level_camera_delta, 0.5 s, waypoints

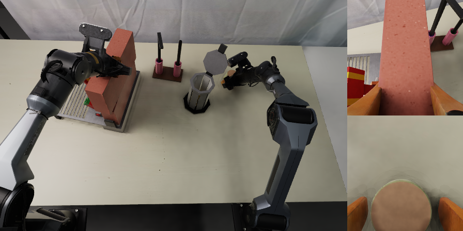R 287 828 549, -26 87 43, 86 0 51, 80. L -152 564 418, 17 77 62, 97 -1 -25, 44. Camera 847, 5 91 41, 100 -5 0

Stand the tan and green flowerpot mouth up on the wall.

R500500500500500500501 L493496512503493500456
